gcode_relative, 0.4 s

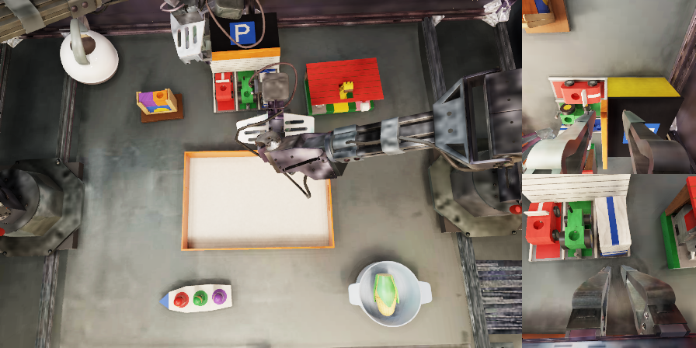R 183 -44 30, 67 1 -74, 3 -100 0, 14. L 310 89 95, 2 -27 -96, 100 4 1, 31. Camera -108 -17 725, 22 1 -98, -4 -100 -2

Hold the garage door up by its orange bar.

T1 G91 G1 X0.0 Y0.0 Z0.0 A0.0 B0.0 C0.0 S12.6
T2 G91 G1 X2.2 Y-2.8 Z-5.1 A0.0 B0.0 C0.0 S31.2
